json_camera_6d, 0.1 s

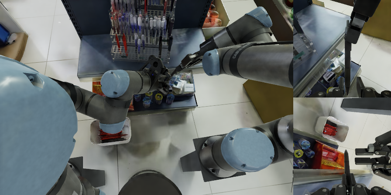R 138 -122 699, -70 40 59, -60 12 -79, 9. L 76 -69 712, 54 -10 83, 62 71 -32, 24. Camera 1250, 0 -42 -91
{"right": {"position": [0.138, -0.122, 0.699], "rotation": [0.385, 0.910, -0.155, -0.597, 0.117, -0.793], "gripper": 0.009}, "left": {"position": [0.076, -0.069, 0.712], "rotation": [0.564, -0.694, -0.448, 0.622, 0.714, -0.322], "gripper": 0.024}}

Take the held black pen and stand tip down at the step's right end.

{"right": {"position": [0.120, -0.160, 0.671], "rotation": [0.262, 0.952, -0.160, -0.830, 0.138, -0.540], "gripper": 0.000}, "left": {"position": [0.017, -0.034, 0.726], "rotation": [0.665, -0.647, -0.373, 0.564, 0.762, -0.317], "gripper": 0.024}}
